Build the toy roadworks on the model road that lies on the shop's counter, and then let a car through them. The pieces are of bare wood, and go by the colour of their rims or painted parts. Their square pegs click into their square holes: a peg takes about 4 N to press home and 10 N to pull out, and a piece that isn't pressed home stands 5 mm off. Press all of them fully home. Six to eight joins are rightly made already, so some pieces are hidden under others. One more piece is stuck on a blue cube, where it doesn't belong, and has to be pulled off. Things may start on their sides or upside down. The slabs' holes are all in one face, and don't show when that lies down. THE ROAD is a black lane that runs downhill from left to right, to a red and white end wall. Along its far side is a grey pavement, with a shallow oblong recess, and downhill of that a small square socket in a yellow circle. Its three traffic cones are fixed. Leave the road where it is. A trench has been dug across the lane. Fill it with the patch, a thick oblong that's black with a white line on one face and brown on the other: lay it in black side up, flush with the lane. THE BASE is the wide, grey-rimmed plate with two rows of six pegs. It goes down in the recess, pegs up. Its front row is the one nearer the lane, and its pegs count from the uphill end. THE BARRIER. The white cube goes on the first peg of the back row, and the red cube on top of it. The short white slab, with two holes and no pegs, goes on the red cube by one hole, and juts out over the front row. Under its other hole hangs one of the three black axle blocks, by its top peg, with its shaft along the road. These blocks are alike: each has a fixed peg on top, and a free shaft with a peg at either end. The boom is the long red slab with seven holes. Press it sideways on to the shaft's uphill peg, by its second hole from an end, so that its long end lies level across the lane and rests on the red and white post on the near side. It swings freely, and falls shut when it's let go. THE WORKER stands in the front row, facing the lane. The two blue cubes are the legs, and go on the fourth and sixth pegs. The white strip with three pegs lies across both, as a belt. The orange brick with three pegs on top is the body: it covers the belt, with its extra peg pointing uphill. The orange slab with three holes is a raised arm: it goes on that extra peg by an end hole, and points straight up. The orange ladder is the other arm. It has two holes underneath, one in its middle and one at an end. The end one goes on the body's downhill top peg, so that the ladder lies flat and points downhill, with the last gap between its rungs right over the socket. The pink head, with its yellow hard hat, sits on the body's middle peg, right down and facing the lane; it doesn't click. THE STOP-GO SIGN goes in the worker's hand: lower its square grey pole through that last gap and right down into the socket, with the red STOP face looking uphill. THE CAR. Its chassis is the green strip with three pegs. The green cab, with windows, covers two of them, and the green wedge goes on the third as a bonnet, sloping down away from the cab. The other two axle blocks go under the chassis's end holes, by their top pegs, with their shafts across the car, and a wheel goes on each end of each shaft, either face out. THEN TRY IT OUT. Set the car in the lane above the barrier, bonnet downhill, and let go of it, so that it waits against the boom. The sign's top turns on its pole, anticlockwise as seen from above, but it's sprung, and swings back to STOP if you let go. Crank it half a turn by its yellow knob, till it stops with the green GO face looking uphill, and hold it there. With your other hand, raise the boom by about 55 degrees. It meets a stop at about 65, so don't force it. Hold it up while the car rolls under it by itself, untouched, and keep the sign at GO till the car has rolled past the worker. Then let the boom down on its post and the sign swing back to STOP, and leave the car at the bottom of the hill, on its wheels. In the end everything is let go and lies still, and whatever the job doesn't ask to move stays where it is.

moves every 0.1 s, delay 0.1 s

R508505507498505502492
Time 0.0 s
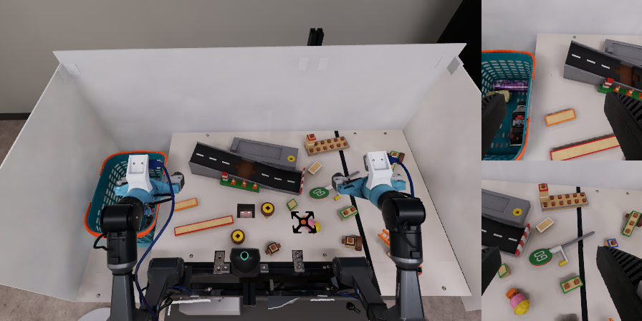C557 R582677350502566575600493504094 L437674349500562578600498501094

R515510513496510503492
R524517520493515505495
R529521525492518506500
R524516520495515505500
R525516518496516505500
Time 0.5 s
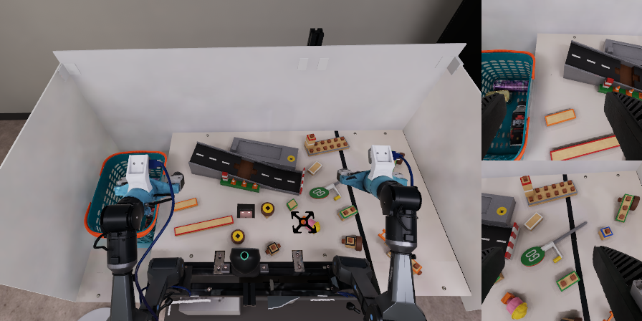C557 R588682355509572568599498489087 L437674349500562578600498501094

R530519518495517505500
R527516515495515504500
R530520514495516504500
R533522513495517504500
R530518511496515503500
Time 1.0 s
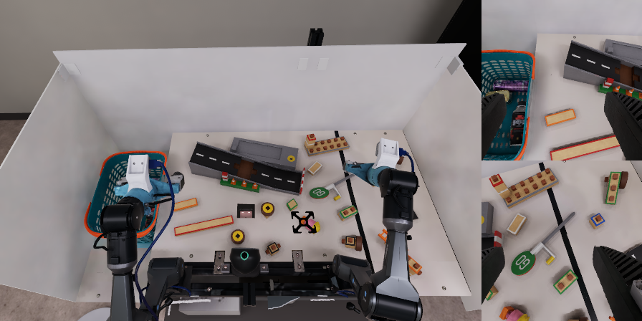C557 R597689361516578560595504469087 L437674349500562578600498501094

R532521510495516504500
R534524510494517504500
R531520508496515503500
R532522506496516503500
R535524504496517503500
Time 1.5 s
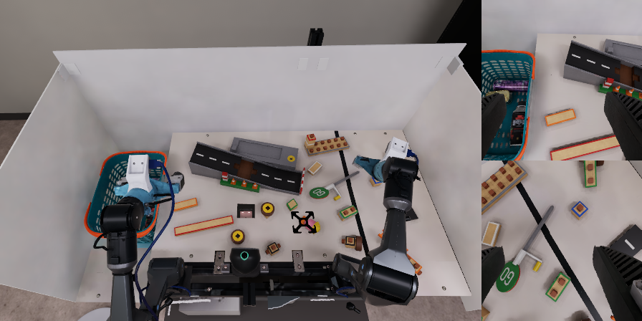C557 R608698365522584549586506450087 L437674349500562578600498501094

R532523503496516503500
R533526501495516504500
R534527499495517504500
R532525499496515503500
R533526497496516503500
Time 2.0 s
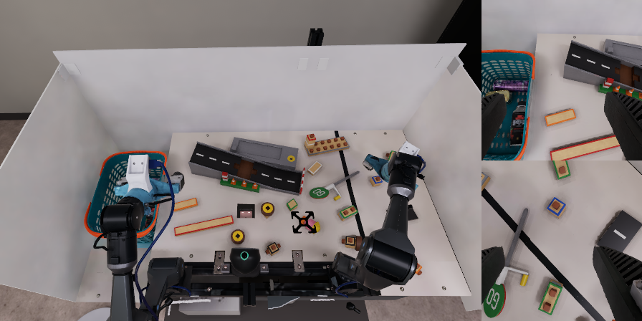C557 R621709365527589536571507430087 L437674349500562578600498501094

R534529495495516503500
R532528494495516503500
R531530491495516503500
R532531489496516503500
R531530489496516503500
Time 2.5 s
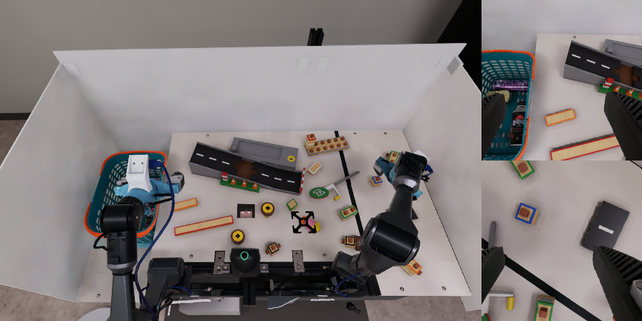C557 R631719364528592526556506418087 L437674349500562578600498501094

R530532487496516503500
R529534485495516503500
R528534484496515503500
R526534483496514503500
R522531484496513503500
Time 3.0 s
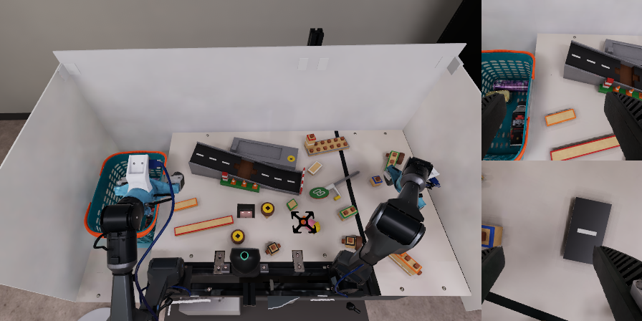C557 R641733359527595514537503407087 L437674349500562578600498501094

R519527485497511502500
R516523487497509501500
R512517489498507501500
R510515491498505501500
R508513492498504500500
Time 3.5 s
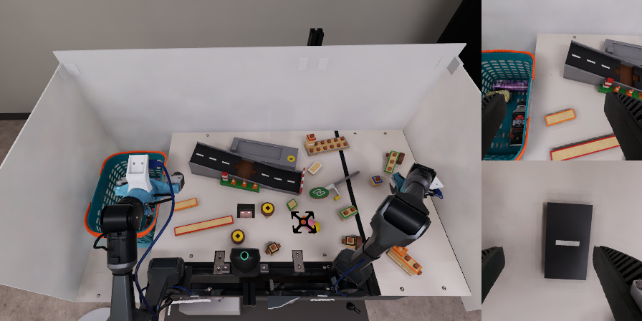C557 R647742355525596507525501403087 L437674349500562578600498501094

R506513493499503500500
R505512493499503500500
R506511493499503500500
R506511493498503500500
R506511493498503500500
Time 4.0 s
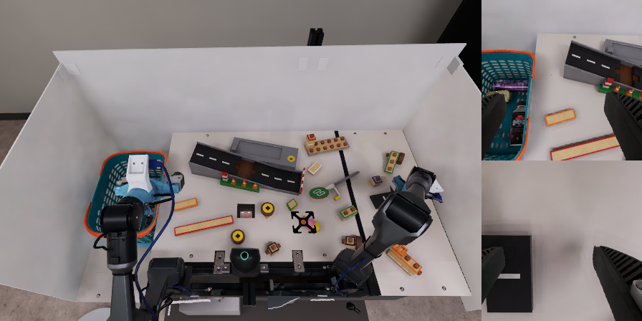C557 R648745353525597506521501402087 L437674349500562578600498501094

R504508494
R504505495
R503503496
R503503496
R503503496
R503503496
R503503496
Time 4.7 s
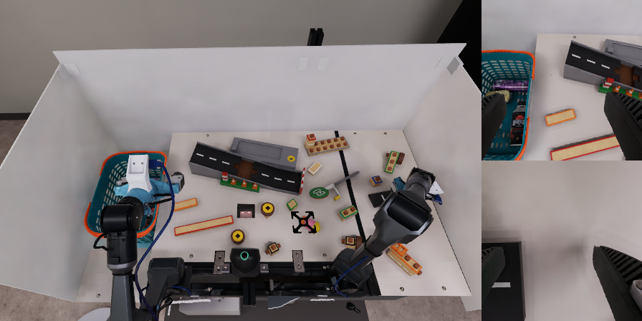C557 R648747353525597505519500402087 L437674349500562578600498501094

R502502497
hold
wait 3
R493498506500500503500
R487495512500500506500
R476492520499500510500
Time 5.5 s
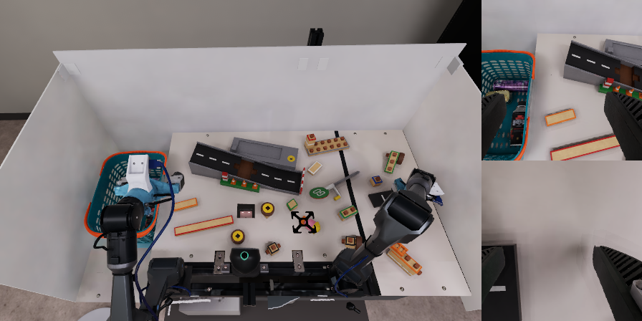C557 R649748352524597504519499402087 L437674349500562578600498501094

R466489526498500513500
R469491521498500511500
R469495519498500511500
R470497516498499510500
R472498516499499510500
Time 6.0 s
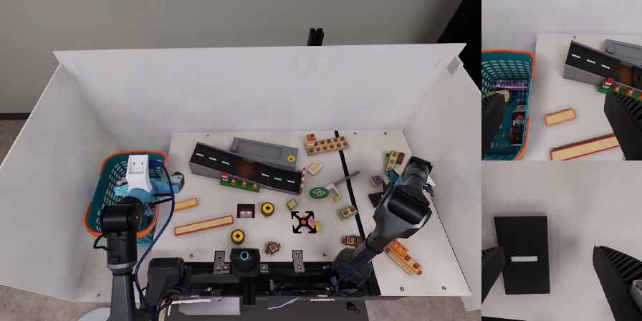C557 R640745360513599502519499402087 L437674349500562578600498501094

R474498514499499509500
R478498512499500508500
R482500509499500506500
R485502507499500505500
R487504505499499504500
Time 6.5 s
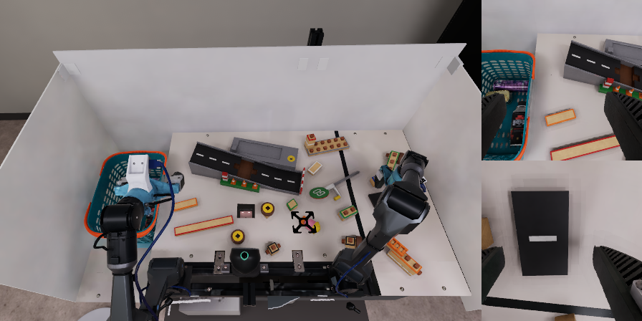C557 R633746364504600500519499402087 L437674349500562578600498501094

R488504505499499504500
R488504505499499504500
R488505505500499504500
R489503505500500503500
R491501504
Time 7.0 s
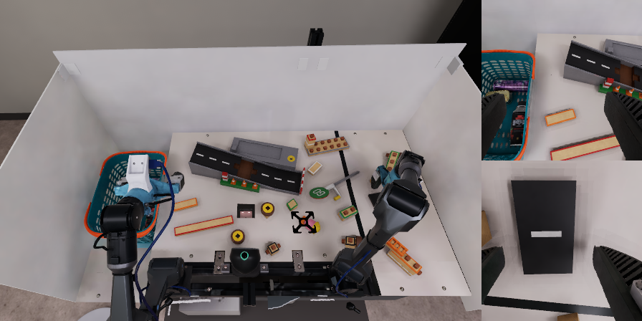C557 R631748364502600499520498402087 L437674349500562578600498501094

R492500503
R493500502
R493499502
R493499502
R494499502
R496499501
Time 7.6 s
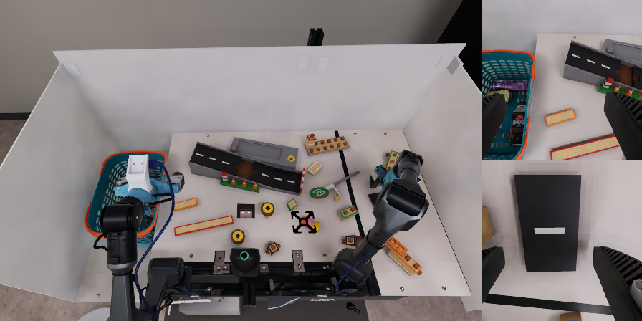C557 R630749365501600499520499402087 L437674349500562578600498501094

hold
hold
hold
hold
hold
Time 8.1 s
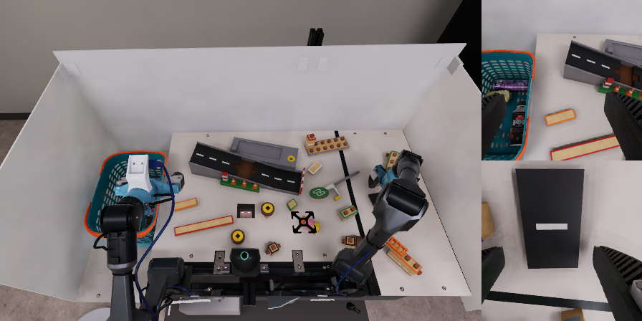C557 R629749365500600499520499402087 L437674349500562578600498501094

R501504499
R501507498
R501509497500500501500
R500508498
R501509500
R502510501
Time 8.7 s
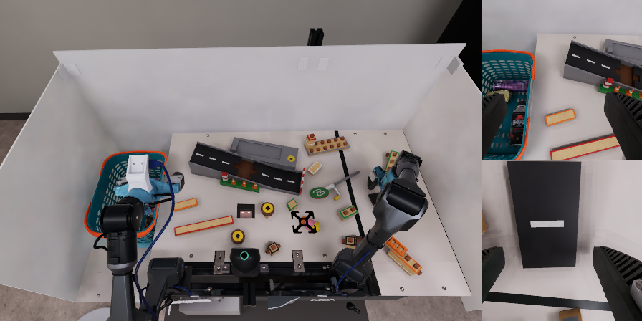C557 R628750364498600497520498402087 L437674349500562578600498501094

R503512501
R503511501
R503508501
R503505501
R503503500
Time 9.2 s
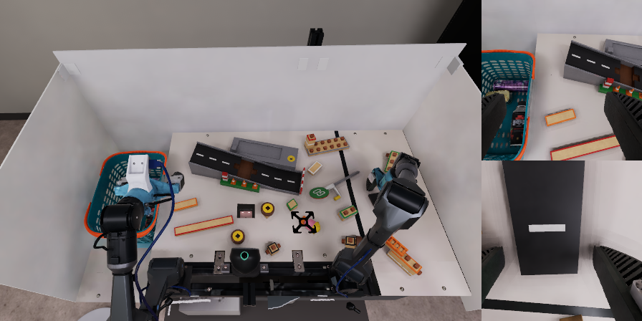C557 R628753364498600497520498402087 L437674349500562578600498501094

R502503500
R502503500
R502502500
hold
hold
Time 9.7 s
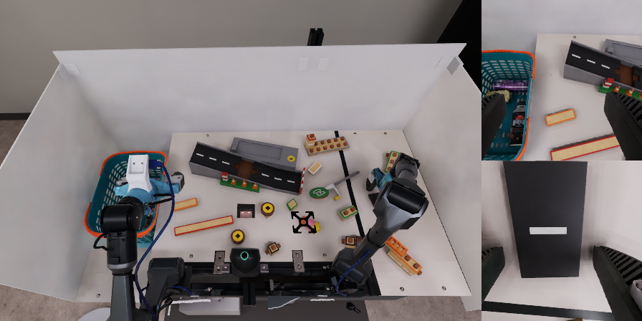C557 R628754365499600498520499402087 L437674349500562578600498501094

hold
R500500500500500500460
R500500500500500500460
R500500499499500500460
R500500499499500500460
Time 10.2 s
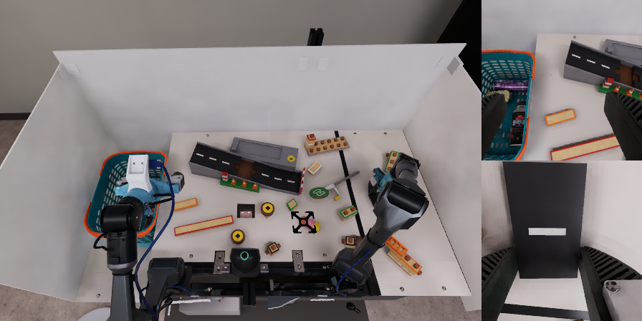C557 R629754365499600499520499402056 L437674349500562578600498501094

R499500499499500500460
R500500499499500500460
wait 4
R500490499
R499480498
R493479488500504500490
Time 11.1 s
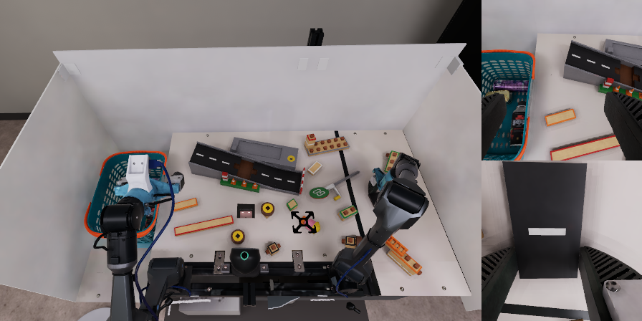C557 R628753365498600498520498402056 L437674349500562578600498501094

R489481482501506499490
R487484480502508499490
R489489481501507499490
R492494485501506499490
R495497489502505499490
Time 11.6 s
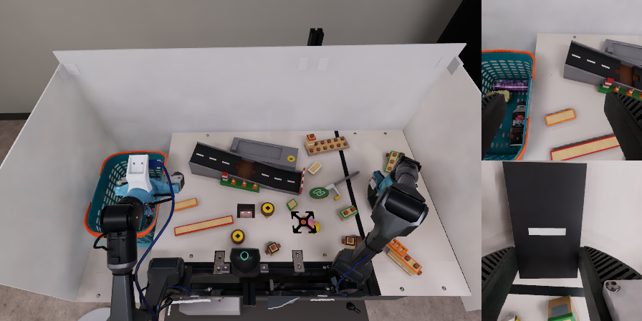C557 R624749358497600497514497401056 L437674349500562578600498501094

R497498491502504498490
R498498493503504498490
R499498496503504498490
R499498496503504498490
R499499496503503498490
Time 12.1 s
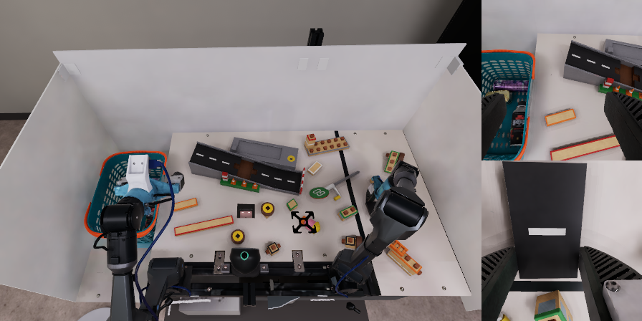C557 R621751353496600495509496401056 L437674349500562578600498501094

R500498497503503497490
R501496500503502497490
R503495502503502498490
R503494503503501498490
R503494503503500498490
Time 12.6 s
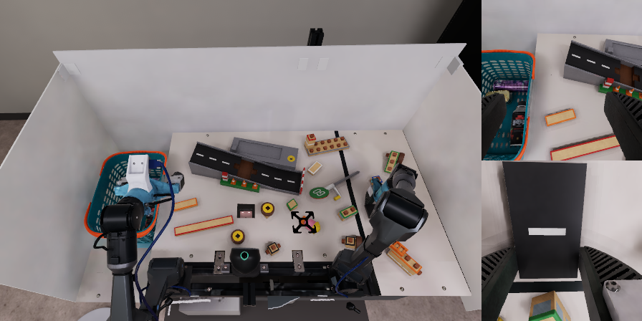C557 R620752352496600495507496400056 L437674349500562578600498501094

R503494503503501498490
R502495502503501498490
R501497501
hold
hold
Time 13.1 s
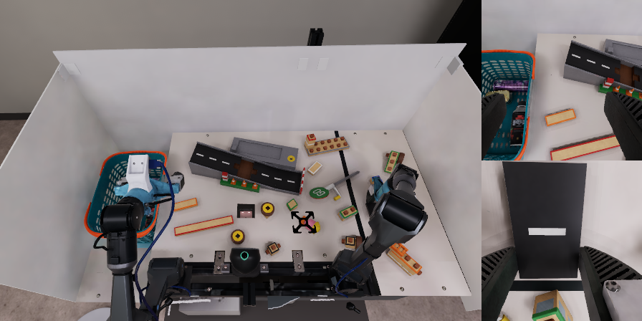C557 R621750353499600498506498400056 L437674349500562578600498501094

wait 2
R500503500
R500506501
R500508501
R500510501
R499509500
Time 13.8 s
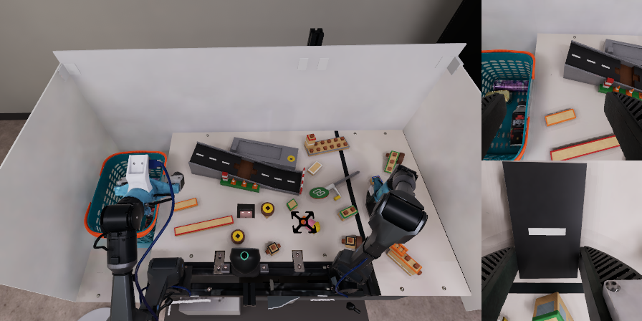C557 R621751353499600499506499400056 L437674349500562578600498501094

R499510499498499501490
R499511499
R498510499
R498507499
R499505499
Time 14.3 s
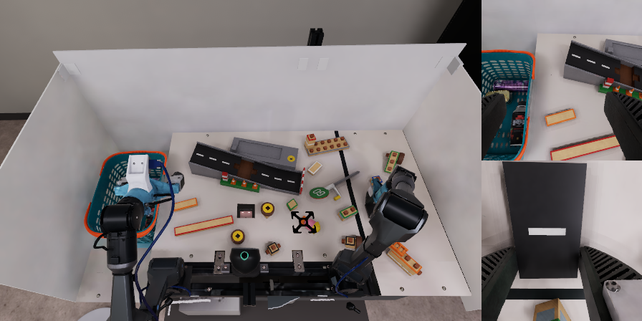C557 R621753353499600499506499400056 L437674349500562578600498501094

R499505500
R499505500
R499504500
R499503500
R499503500
R499503500
R499502500
R500502500500499500518
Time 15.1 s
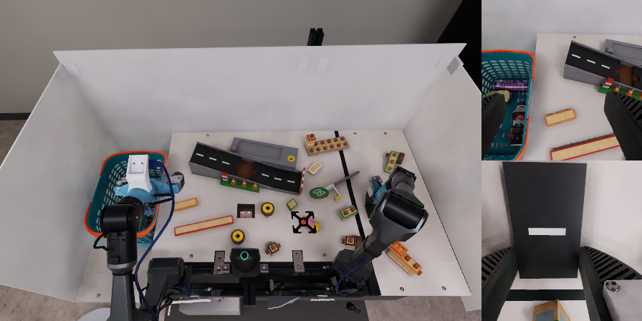C557 R621754353499600499506499400056 L437674349500562578600498501094

R500502499500500500518
R500502499500500500516
R499502499
R499502499
R499502499
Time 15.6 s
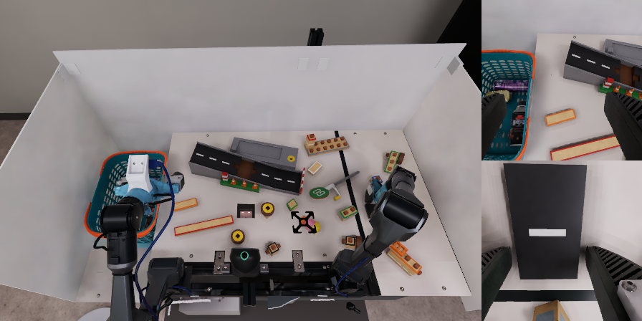C557 R621754353499600499506499400072 L437674349500562578600498501094

R499502500
R498502500
R498502500
R499502499
R499502499
R499502499
R499502499
R499502500
R499502500
R499494500500500500513
R499487499500500500513
R502477499499500497507
R506468499499500492500
R512469499500500487500
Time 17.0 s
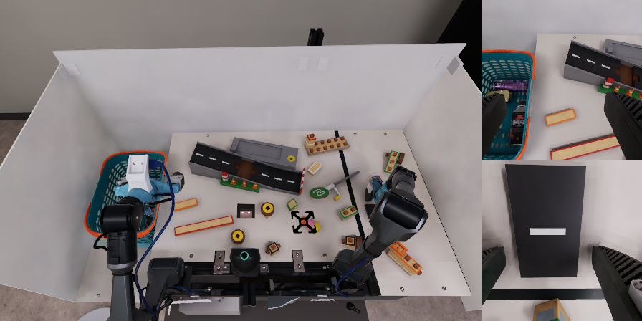C557 R622752353500600498506498400085 L437674349500562578600498501094

R514475499501501484500
R513482498501501486500
R509491498501501489500
R507497500502501492500
R506500501502501493500
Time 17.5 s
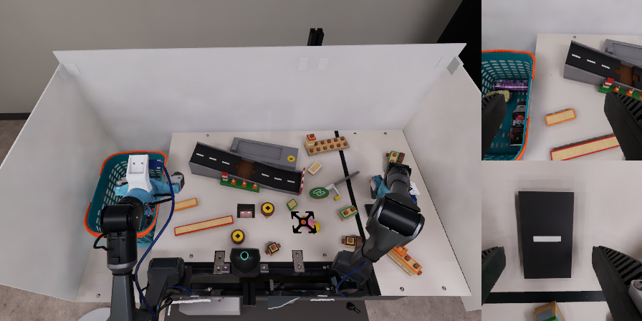C557 R626747352517599497506496400085 L437674349500562578600498501094

R506500502503501494500
R506501502503500494500
R504499501502500495500
R503497501502500496500
R502495501
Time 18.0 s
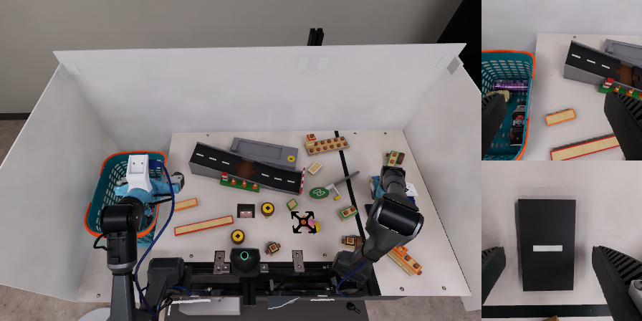C557 R628749353523597499505497400085 L437674349500562578600498501094

R501495501
R501494500
R501494500
R501494500
R501496500
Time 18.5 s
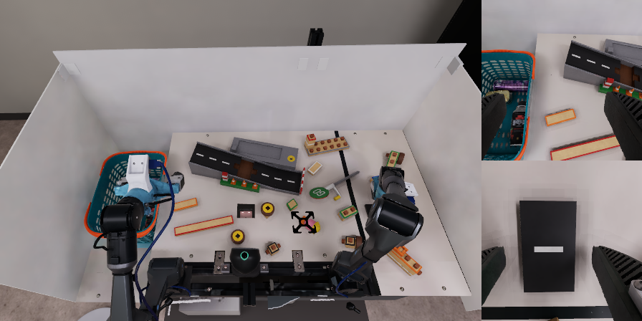C557 R628749353524597499505498400085 L437674349500562578600498501094

R500498500
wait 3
R501504499
R502508499
R503510499
R503509501
